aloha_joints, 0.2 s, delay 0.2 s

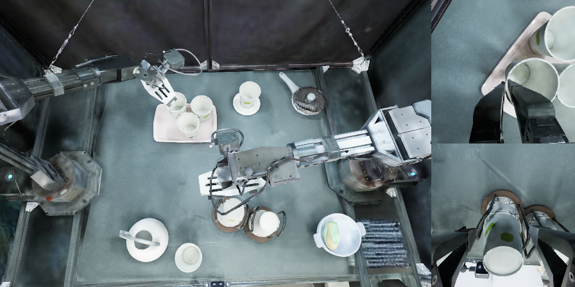R joints 7 14 -10 1 86 94, -72 -41 180, -1 -2 -100, 9 -100 1, 61. L joints 42 7 22 -7 42 6, 264 140 92, 15 -30 -94, -78 -62 7, 1. Camera -175 9 838, 34 -2 -94, -4 -100 1
[0.735, 0.124, 0.390, -0.130, 0.728, 0.109, 0.01, 0.127, 0.251, -0.179, 0.021, 1.493, 1.638, 1.00]

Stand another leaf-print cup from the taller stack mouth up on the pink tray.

[0.735, 0.122, 0.390, -0.130, 0.728, 0.109, 0.00, 0.129, 0.244, -0.182, 0.021, 1.496, 1.640, 1.00]
